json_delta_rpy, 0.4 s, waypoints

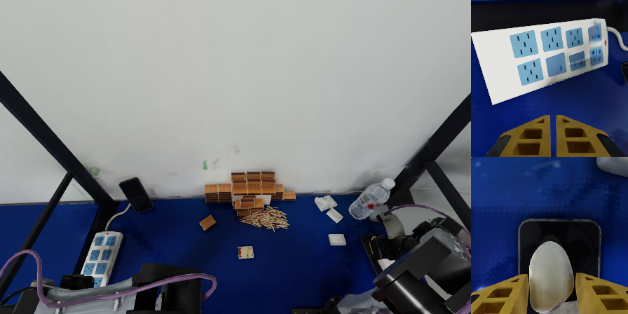R 208 -444 46, 36 6 -93, 14 -99 -1, 32. L 68 428 127, 49 24 -84, 87 -14 48, 0. Camera -45 29 794, 64 1 -76, 1 -100 0

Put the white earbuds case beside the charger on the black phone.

{"right": {"position": {"x": 5.7, "y": -9.0, "z": -10.2}, "rotation": {"roll": 1.8, "pitch": 1.9, "yaw": 0.0}, "grip": 0.29}, "left": {"position": {"x": -0.4, "y": -0.6, "z": -0.7}, "rotation": {"roll": 0.1, "pitch": 0.3, "yaw": -0.4}}}
